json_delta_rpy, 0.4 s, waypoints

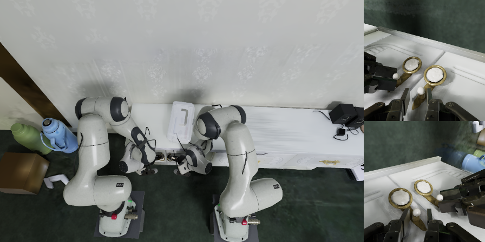R 350 49 179, 40 67 -63, -12 72 69, 30. L 350 117 182, 47 -49 -73, 1 83 -56, 30. Camera -177 -12 1565, 51 0 -86, 4 -100 3

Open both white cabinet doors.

{"right": {"position": {"x": 0.0, "y": 7.5, "z": -10.1}, "rotation": {"roll": 0.2, "pitch": -0.5, "yaw": 0.7}}, "left": {"position": {"x": -2.5, "y": -2.1, "z": -13.2}, "rotation": {"roll": 0.1, "pitch": 0.9, "yaw": -0.6}, "grip": 0.34}}
